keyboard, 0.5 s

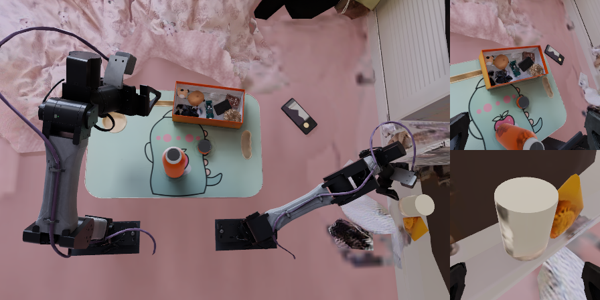R 822 1157 154, 77 34 -54, -58 -1 -82, 88. L -101 775 324, 57 68 47, 82 -46 -32, 88. Camera 1164, 13 96 23, 99 -13 0

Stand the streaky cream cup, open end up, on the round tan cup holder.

R> d34 f16 s21 k1 e2 l2
